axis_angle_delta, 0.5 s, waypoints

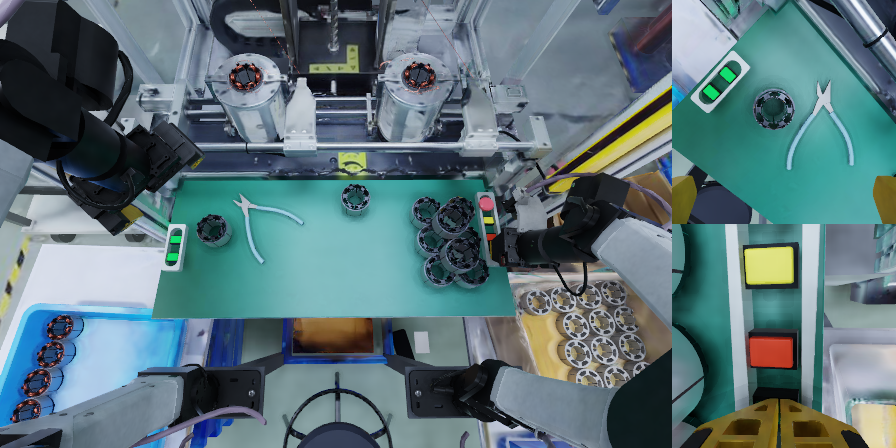R 251 -326 1, 20 13 -97, -1 -99 -14, 0. L 290 243 204, 22 9 -97, 72 -69 10, 91. Camera 92 0 591, 34 0 -94, 0 -100 0

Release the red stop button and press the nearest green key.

right position: -0.2 -0.2 8.2; rotation: 0.35 0.82 0.46 1.0; gripper: 2.0
left position: 0.0 -0.1 0.0; rotation: -0.31 -0.59 0.75 0.4; gripper: 9.1
